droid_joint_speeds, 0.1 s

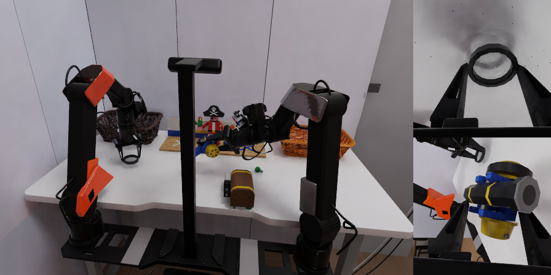R joints 34 98 -38 -33 38 39, 262 -24 129, 22 90 -37, 44 -43 -79, 58. L joints -8 105 -68 47 3 -44, 290 302 34, 5 3 -100, 61 -79 1, 57. Camera -556 -117 520, 90 13 -41, 14 -99 1

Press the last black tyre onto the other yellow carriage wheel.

[-0.24, -0.07, -0.18, 0.31, -0.32, 0.07, 0.81, -0.28, -0.01, 0.13, -0.46, 0.47, -0.38, 0.83]
